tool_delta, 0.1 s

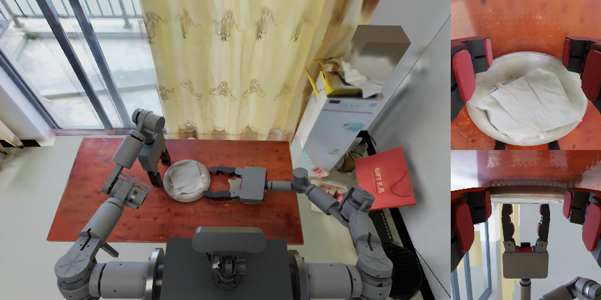R -51 1265 646, -95 25 17, -18 -1 -98, 106. L -291 1260 687, 4 100 -1, 23 0 97, 106. Camera 1295, 2 83 56, 100 -2 0

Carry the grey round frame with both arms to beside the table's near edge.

R500500501500500501500 L496501502500499500500
